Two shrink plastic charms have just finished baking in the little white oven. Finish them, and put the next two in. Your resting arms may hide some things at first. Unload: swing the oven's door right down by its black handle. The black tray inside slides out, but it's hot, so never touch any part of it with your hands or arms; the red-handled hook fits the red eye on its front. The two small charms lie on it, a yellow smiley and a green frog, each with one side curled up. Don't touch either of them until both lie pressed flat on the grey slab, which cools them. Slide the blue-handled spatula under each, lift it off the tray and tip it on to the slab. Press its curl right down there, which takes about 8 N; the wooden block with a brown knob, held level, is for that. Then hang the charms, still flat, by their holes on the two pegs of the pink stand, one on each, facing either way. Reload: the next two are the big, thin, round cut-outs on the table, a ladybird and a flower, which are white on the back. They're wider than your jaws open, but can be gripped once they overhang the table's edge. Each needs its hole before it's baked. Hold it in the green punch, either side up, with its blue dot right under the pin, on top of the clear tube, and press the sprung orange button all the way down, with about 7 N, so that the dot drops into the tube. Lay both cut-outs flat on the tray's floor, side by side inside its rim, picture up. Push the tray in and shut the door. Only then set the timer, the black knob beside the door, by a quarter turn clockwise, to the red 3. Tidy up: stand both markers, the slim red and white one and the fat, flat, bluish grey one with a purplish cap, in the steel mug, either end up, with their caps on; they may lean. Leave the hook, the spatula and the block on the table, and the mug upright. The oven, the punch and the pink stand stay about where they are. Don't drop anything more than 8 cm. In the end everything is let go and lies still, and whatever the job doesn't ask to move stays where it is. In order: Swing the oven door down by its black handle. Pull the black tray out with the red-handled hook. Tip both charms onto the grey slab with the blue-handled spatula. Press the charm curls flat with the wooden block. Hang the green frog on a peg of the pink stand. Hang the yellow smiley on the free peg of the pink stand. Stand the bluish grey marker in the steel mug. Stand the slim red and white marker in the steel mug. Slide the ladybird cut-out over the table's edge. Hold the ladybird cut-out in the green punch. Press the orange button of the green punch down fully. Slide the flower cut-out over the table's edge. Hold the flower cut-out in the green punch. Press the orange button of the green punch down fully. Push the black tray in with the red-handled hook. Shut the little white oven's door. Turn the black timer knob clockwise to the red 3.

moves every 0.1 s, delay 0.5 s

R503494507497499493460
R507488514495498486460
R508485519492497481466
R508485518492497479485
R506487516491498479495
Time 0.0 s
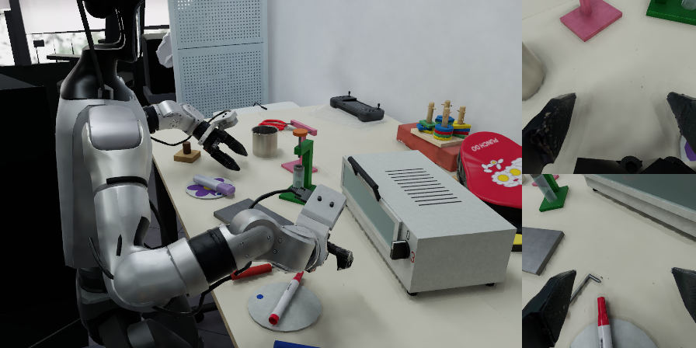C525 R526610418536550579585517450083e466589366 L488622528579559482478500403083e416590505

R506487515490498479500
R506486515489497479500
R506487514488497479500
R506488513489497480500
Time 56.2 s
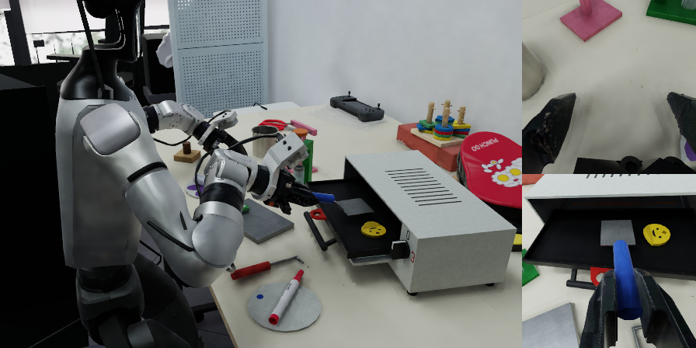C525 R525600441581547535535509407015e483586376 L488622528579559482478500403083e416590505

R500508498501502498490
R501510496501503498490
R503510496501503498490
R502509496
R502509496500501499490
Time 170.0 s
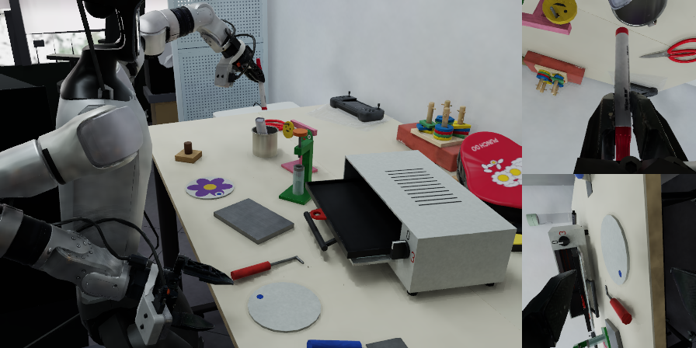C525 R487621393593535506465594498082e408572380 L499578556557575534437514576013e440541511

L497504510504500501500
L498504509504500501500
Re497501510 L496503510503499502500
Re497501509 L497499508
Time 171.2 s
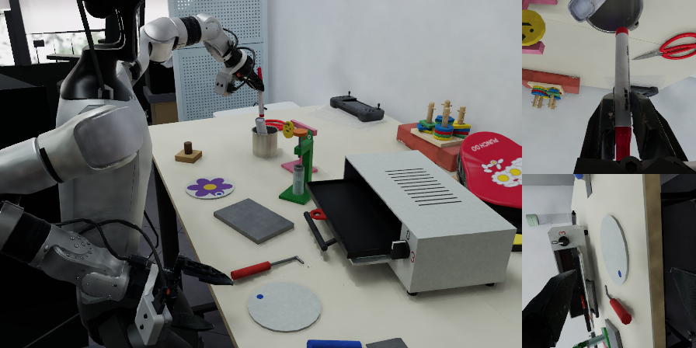C525 R487621393593535506465593498082e407573384 L499585562554575538441502581013e444544511

hold
hold
hold
L498504499499500501500
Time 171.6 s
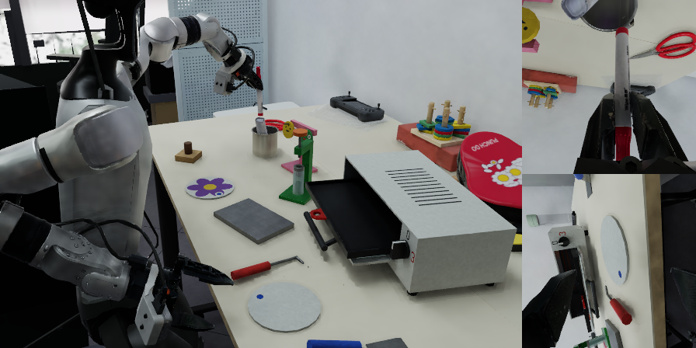C525 R487621393593535506465594498082e407573384 L498584563554575539440502580013e444544511

L495509499498500502500
L496514498498500502500
L498518499
L501517499
L503515499
L504521498
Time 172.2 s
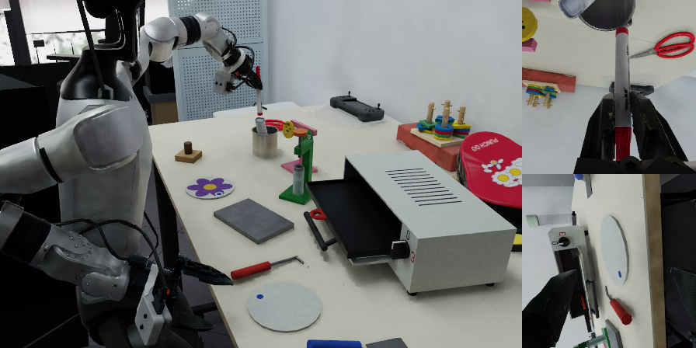C525 R487621393593535505465594498082e406573384 L498584563554575539440502580013e444544511

L504528499
L504531499
L504531499
L505520499
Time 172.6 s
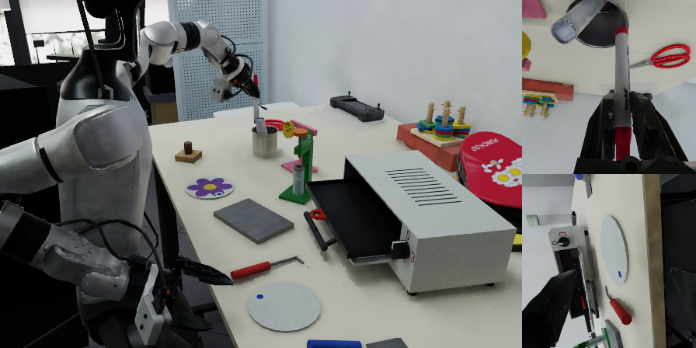C525 R487621393593535505465594498082e406573384 L496590563551577538440500580013e443546512

L505512499
L504507500
L503508500
L501504501
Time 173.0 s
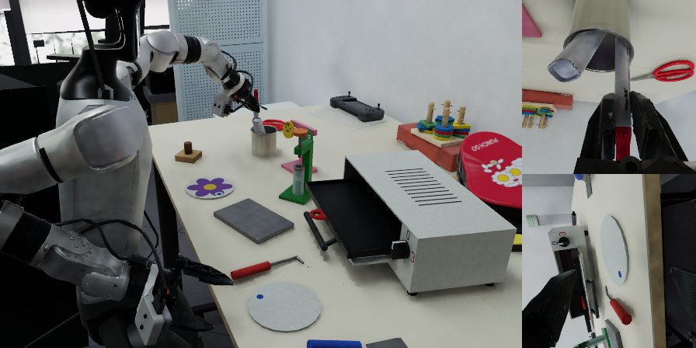C525 R487621393593535505465594498082e406573384 L496600563551577538440500580013e443550513

hold
hold
hold
L500500500499499499514
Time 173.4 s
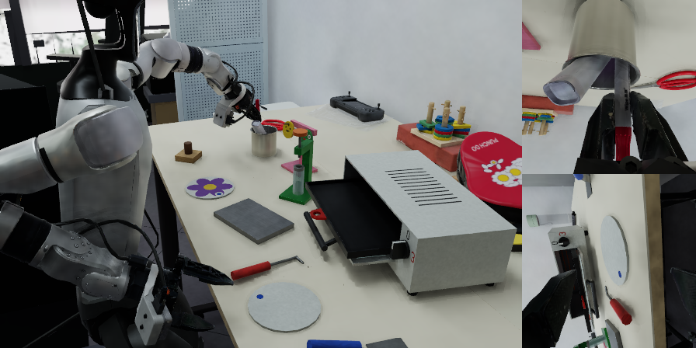C525 R487621393593535505465594498082e406573384 L497607563551577538440500580013e444553513

L500500500499499499514
L500500500500499500509
hold
hold
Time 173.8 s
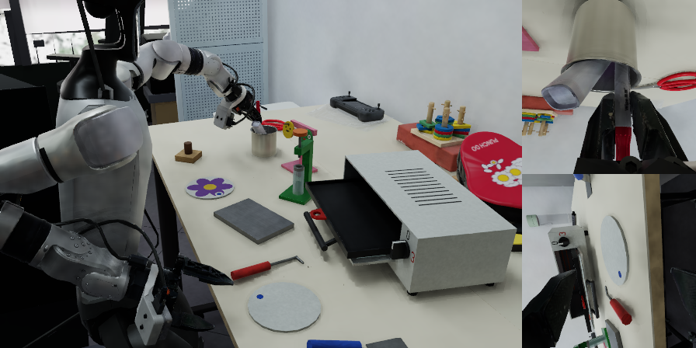C525 R487621393593535505465594498082e406573384 L498607563552577538440501580013e445554513

hold
L491493494
L483487487
L487492487
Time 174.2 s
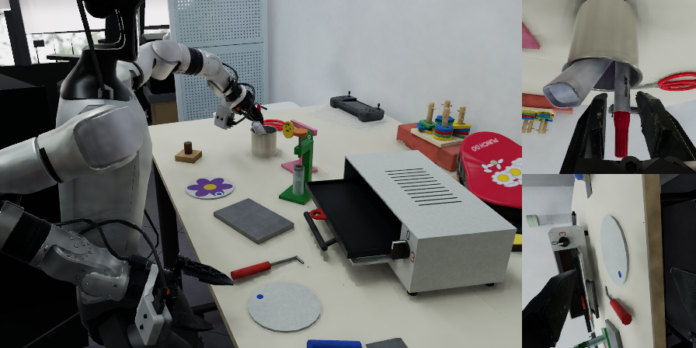C525 R487621393593535505465594498082e406573384 L498607563552576538440502580026e444554513

L490495482500504502500
L487488482500503501500
L482482480
L483484476500504503500
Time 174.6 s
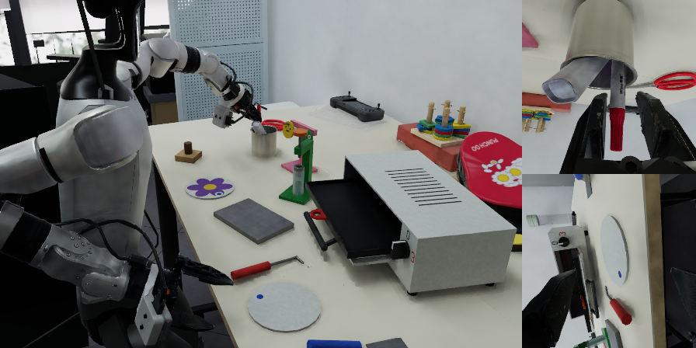C525 R487621393593535505465593498082e406573384 L495605563552576539438502578026e441552514

L491492482501504503500
L498498489501504503500
L503501495501503502500
L502500498
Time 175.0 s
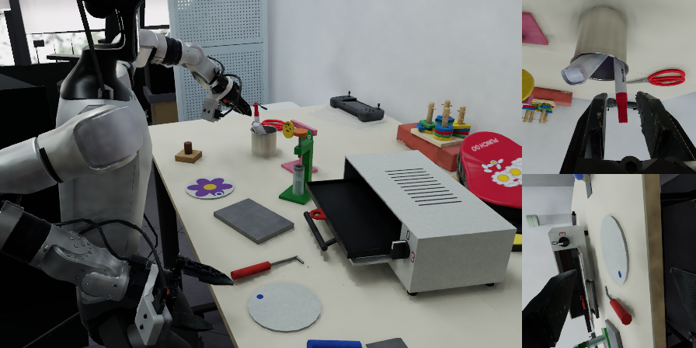C525 R487621393593535505465593498082e406573384 L489600558553575539437504578026e430548514

L503499498
L503499498
L502500498
L501500498
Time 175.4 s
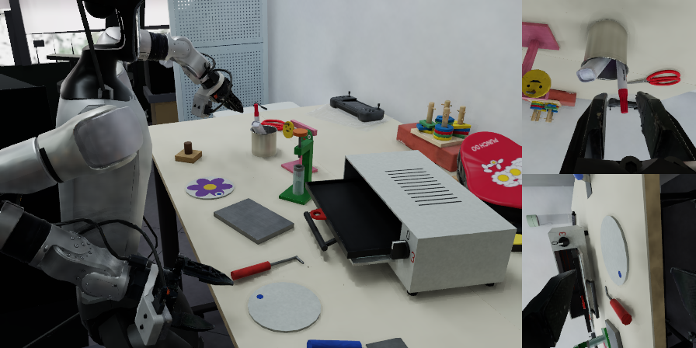C525 R487621393593535505465593498082e406573384 L485597554553576538438504579026e423546513

hold
hold
hold
hold
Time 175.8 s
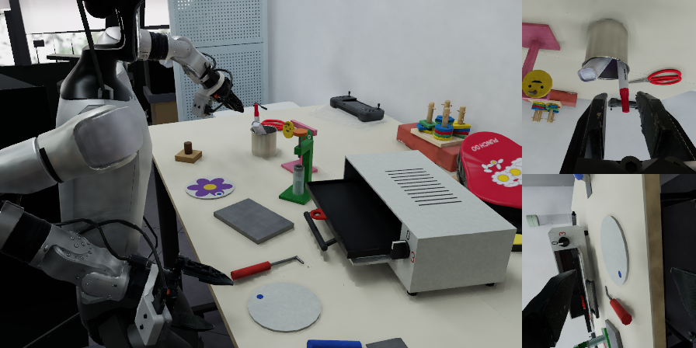C525 R487621393593535505465593498082e406573384 L485596554553576538439503579026e423546513

R504508503500500506500 L504500496492496499523
R509516505499500512500 L507499491485492498523
R514519508499500515500 L509498488480488496512
R514519507499500516500 L509497487479487495500
R518515509499500517500 L510497487479487495500
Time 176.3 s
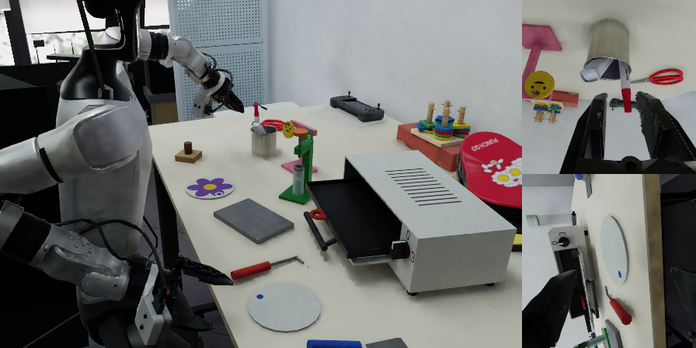C525 R487621393593535505465593498082e407573384 L485596553553576537440502580026e424546514

R522511510499500517500e519533508 L509497488479486495500
R526508510498501517500e525537510 L508497489480486495500
R527506511498500516500 L508497490480487494500
R519504508499499509500 L509496489480487494500
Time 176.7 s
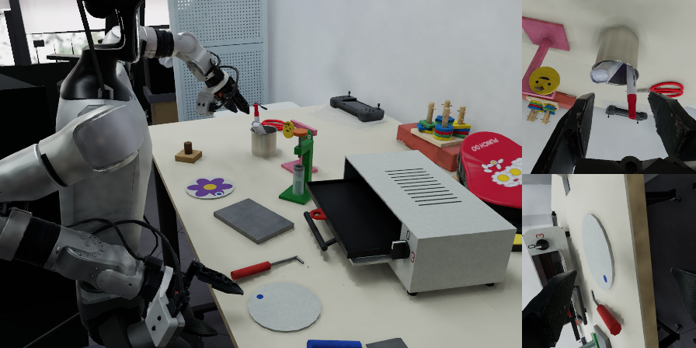C525 R490627395587549506451587497082e409578385 L487597551550581530433514573048e427546514

R500500500500500500500 L500500500500500500500
R500500500500500500500 L500500500500500500500
R505493503 L499501501
R505494503 L501499500497497499500
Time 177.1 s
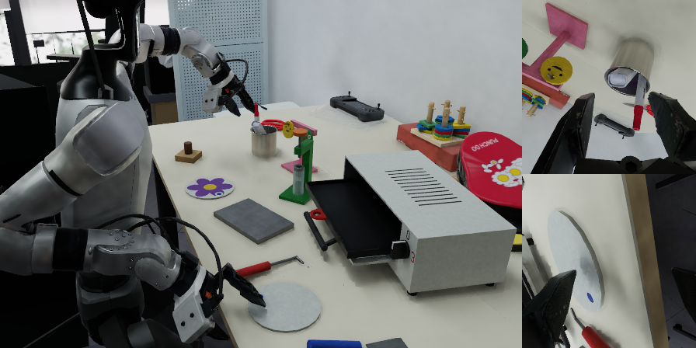C525 R496634398572569503431572496083e415588386 L490596547550585519424532557048e431546514

R503495502
R503496502
R503496502
R503496502
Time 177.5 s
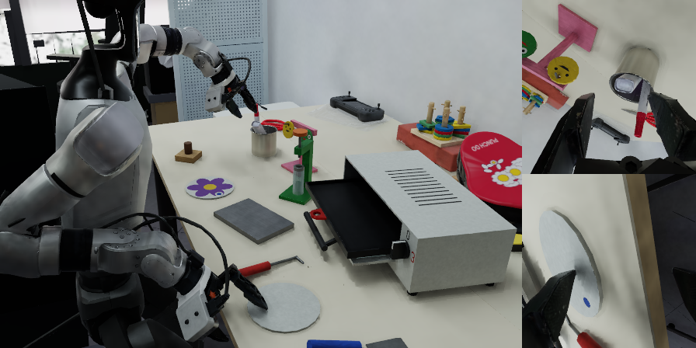C525 R496634398570571502429570495083e416589387 L491596545550585515423536552048e432546514

R504494502502499495500 L503497491492496498500
R505492502503497491500 L507495481485493497500
R508493502502497491500 L509494476480491496500
R511495503501498493500 L509495476479491496500
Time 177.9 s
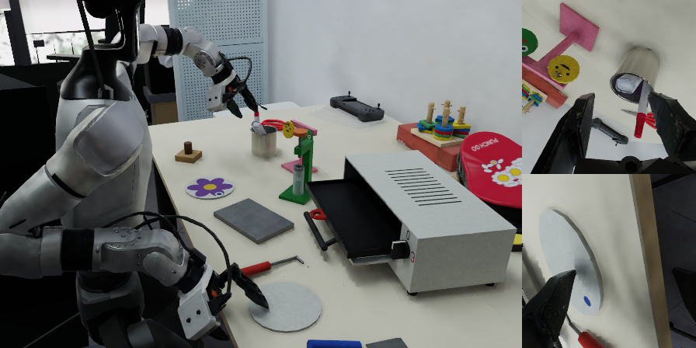C525 R496634398569572503428569495083e417590386 L491596545550585515422537550048e432546514

R513496503501499494500 L509495479479491497500
R513497504501498494500 L508495481479490497500
R512498504501498494500 L508494483479490496500
R510498504501499494500e502505507 L507494483479490496500
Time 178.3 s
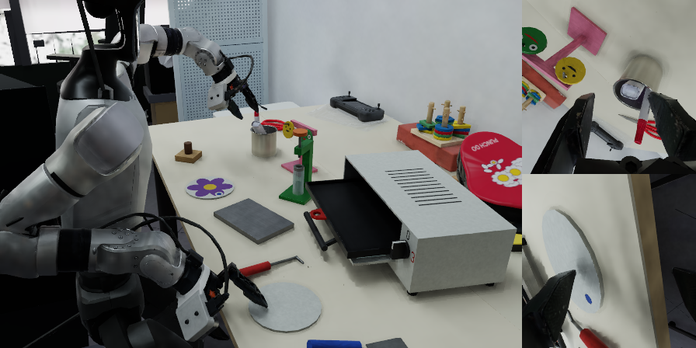C525 R496633398571570505430572495083e416589385 L492596541551586509420543541048e432546514

R507500504501499496500e501505508 L506495484479491496500
R505502503501499499500 L507495484478490496500
R504502504 L507494485478490496500
R504501504 L507493484478489496500
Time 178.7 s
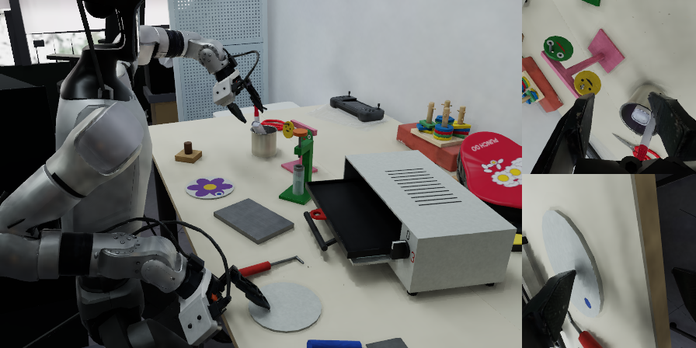C525 R497634398573568506432573494083e417589385 L495594534553585493418553520048e433547514

R494501499 L506494485479490496500
R484501495 L506495486479490496500
R476500493 L506495486479490496500
R474500491e481477505 L506494486478489496500
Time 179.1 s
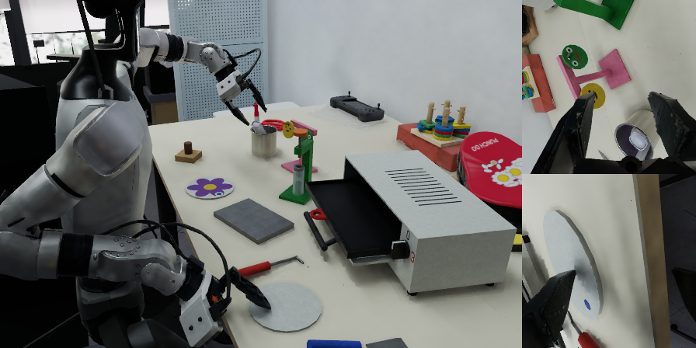C525 R498635398574567506433574493083e416589386 L497593529557579479419558496048e432548514

R474500492e483477506 L506494486478490497500
R473500491 L506495487479490497500
R482500494 L506494487479490496500
R492500497 L506494486479489496500
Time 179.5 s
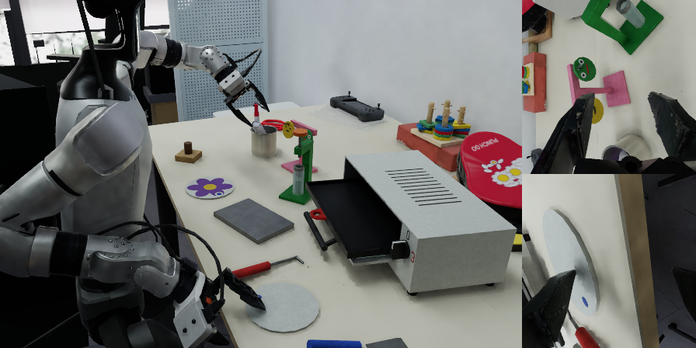C525 R494635397575566507434575493083e414586386 L499592523563570468423557472048e431548515

R498501499 L507494486478489496500
R497502499 L507494486478490497500
R498494498500501499500e496497508 L507494486479490497500
R499486498500501498500e494493509 L506494486480490497500
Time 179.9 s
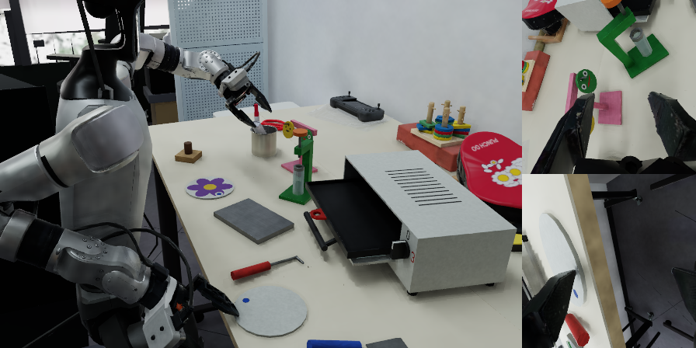C525 R485635393574566507434575493083e408578387 L501590518570559460429549450048e430549515

R502484498501497492500 L506494485480490497500
R504488499502494487500 L506494484479490497500
R503493498503493485500 L507494483479490496500
R500495496503493485500 L507494483479491497500
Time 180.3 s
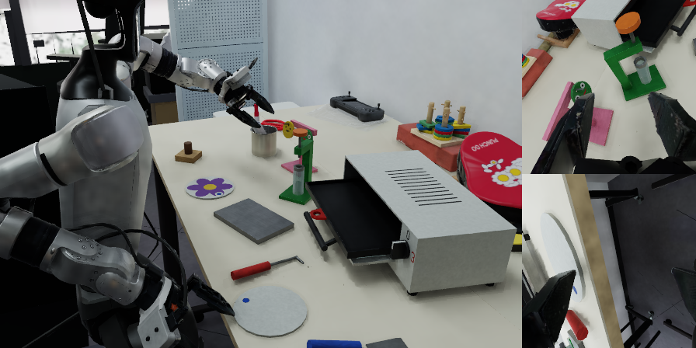C525 R484634393575566507435576494083e407577387 L503589513577546455438536431048e428549515

R501494496503493484500 L508492480480491496500
R501494495503494485500e503507498 L508492478481492496500e498506501
R501497496502496490500e502507504 L506494482487494497500e498506501
R500497496502491494500 L505491489494498497500
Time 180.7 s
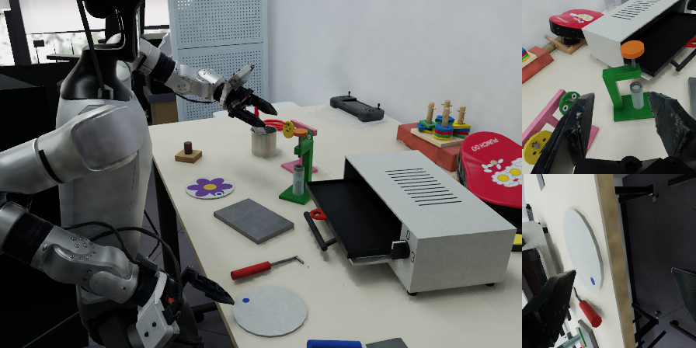C525 R485629393581558511442581492083e406575388 L505587509583534455447522418048e427550515

R500495496502485496500 L505488494499500497500
R501494495503482496500 L501495498
R502493494503483496500 L501496498
R502493493503483496500e517505479 L501496499
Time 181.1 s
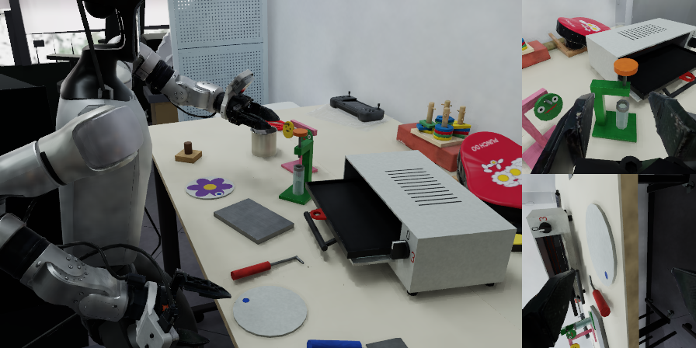C525 R486626393589541520460591492083e407575384 L507587503589522459458502409048e427551515

R502493493504482495500e518506482 L501496499
R501493492503482496500 L500497499
R500494491502482496500 L500498499
R501496492501490498500
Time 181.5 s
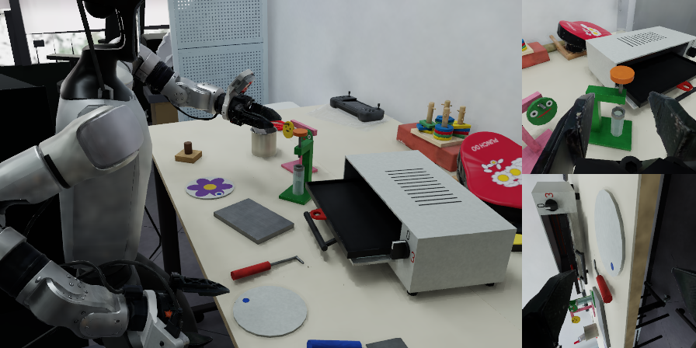C525 R486624393586533539470594487083e412576377 L508586501590519460460498408048e426552515

R501496492502490497500
R502494493502487496500e520506489
R503496492501490497500e516506492
R501498492500497499500
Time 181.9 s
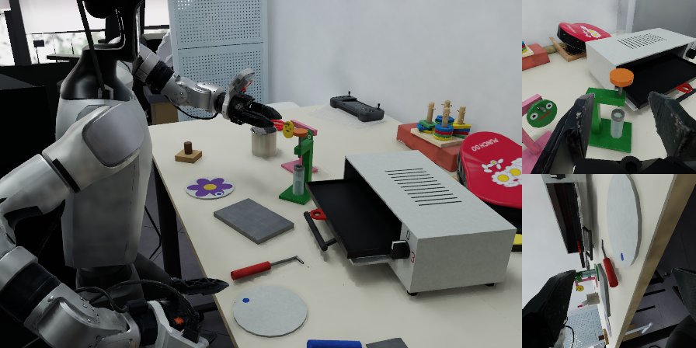C525 R487621393575526561479597484083e419577369 L508585500590518460460498408048e426552515

R501499493
R503499494
R503499494
R503499494
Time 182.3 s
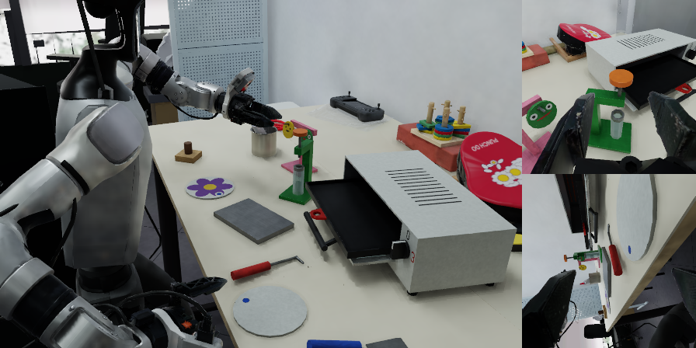C525 R487619392564521574486598484083e425578364 L508585500590518460460498408048e426552515

R503499496
R502499497
R502499499
hold
